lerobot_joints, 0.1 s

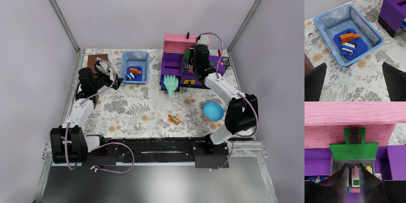R joints 18 91 68 4 22 8, 476 -217 247, 95 -10 -29, -11 -99 -1, 16. L joints 2 66 38 14 35 8, 360 224 211, 81 -55 -21, -56 -83 0, 92. Camera -193 41 940, 47 -2 -88, -1 -100 2
{"right_j1.pos": 17.5, "right_j2.pos": 90.7, "right_j3.pos": 68.0, "right_j4.pos": 3.8, "right_j5.pos": 22.3, "right_j6.pos": 8.0, "right_grip.pos": 17, "left_j1.pos": 1.6, "left_j2.pos": 65.7, "left_j3.pos": 37.7, "left_j4.pos": 13.7, "left_j5.pos": 34.9, "left_j6.pos": 8.4, "left_grip.pos": 100}

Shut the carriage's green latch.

{"right_j1.pos": 17.5, "right_j2.pos": 90.1, "right_j3.pos": 68.5, "right_j4.pos": 5.7, "right_j5.pos": 22.2, "right_j6.pos": 6.6, "right_grip.pos": 16, "left_j1.pos": 1.6, "left_j2.pos": 65.7, "left_j3.pos": 37.7, "left_j4.pos": 13.7, "left_j5.pos": 34.9, "left_j6.pos": 8.4, "left_grip.pos": 100}
